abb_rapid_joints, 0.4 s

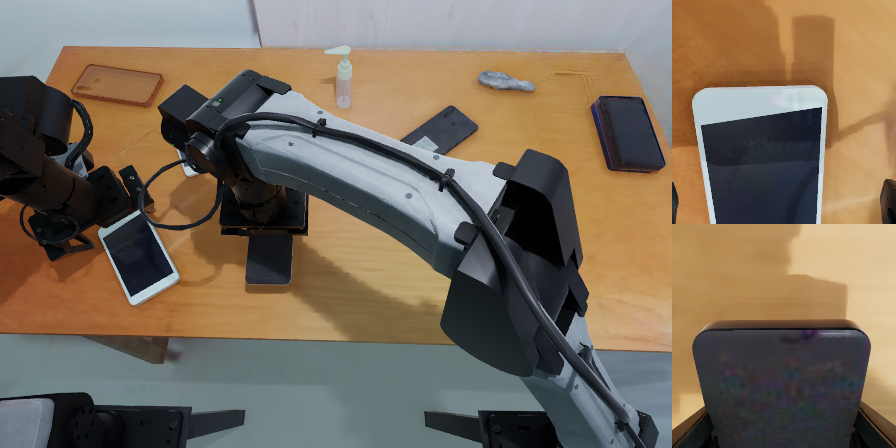R joints 56 137 126 -75 1 54, 275 95 66, 6 5 -100, 3 -100 -5, 63. L joints 6 88 55 -48 0 -30, 283 328 54, 15 2 -99, 58 -81 7, 98. Camera 49 -1 554, 43 0 -90, 1 -100 0
T_ROB_R: MoveAbsJ [55.6,137.0,125.8,-74.8,1.2,54.2], vmax, fine, tool0;
T_ROB_R: g_MoveTo 62.7;
T_ROB_L: MoveAbsJ [5.8,87.8,54.6,-47.9,-0.1,-30.0], vmax, fine, tool0;
T_ROB_L: g_MoveTo 98.2;

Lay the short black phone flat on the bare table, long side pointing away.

T_ROB_R: MoveAbsJ [57.5,142.6,132.0,-76.1,0.0,59.0], vmax, fine, tool0;
T_ROB_R: g_MoveTo 49.9;
